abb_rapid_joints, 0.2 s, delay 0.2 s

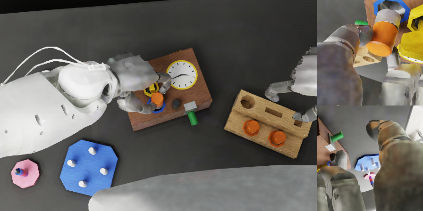R joints 115 -71 -42 103 -112 -3 27, 363 -234 210, -11 13 -98, -77 -64 0, 40, tips -50 -73 198, -47 -119 197, -22 -77 97, -3 -81 92, 17 -86 82. L joints 93 -29 -35 76 -89 -12 9, 433 18 114, -19 -28 -94, 82 -57 1, 26, tips -43 84 194, -41 118 194, -17 81 98, 1 83 91, 21 85 83. Camera 196 38 899, 27 -3 -96, -10 -99 0
T_ROB_R: MoveAbsJ [114.9,-70.8,-41.7,103.0,-111.6,-3.0,27.0], vmax, fine, tool0;
T_ROB_R: g_MoveTo 40.0;
T_ROB_R: Set_thumb [-50.3,-72.9,197.7];
T_ROB_R: Set_index [-47.2,-119.3,196.8];
T_ROB_R: Set_middle [-22.0,-77.0,96.6];
T_ROB_R: Set_ring [-2.7,-80.7,91.5];
T_ROB_R: Set_little [17.0,-86.2,82.5];
T_ROB_L: MoveAbsJ [93.2,-28.5,-35.3,76.4,-88.9,-11.5,8.6], vmax, fine, tool0;
T_ROB_L: g_MoveTo 25.6;
T_ROB_L: Set_thumb [-43.0,84.2,193.8];
T_ROB_L: Set_index [-41.4,117.9,194.2];
T_ROB_L: Set_middle [-17.4,80.5,98.2];
T_ROB_L: Set_ring [1.0,82.6,91.3];
T_ROB_L: Set_little [21.3,84.9,83.4];

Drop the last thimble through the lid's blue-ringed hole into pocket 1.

T_ROB_R: g_MoveTo 42.1;
T_ROB_R: Set_thumb [-49.9,-73.7,197.5];
T_ROB_R: Set_index [-47.2,-119.1,196.7];
T_ROB_R: Set_ring [-2.8,-80.8,91.4];
T_ROB_L: MoveAbsJ [91.8,-27.5,-35.3,74.4,-89.0,-12.3,9.2], vmax, fine, tool0;
T_ROB_L: g_MoveTo 0.0;
T_ROB_L: Set_index [-41.3,117.8,194.2];
T_ROB_L: Set_middle [-17.5,80.6,98.1];
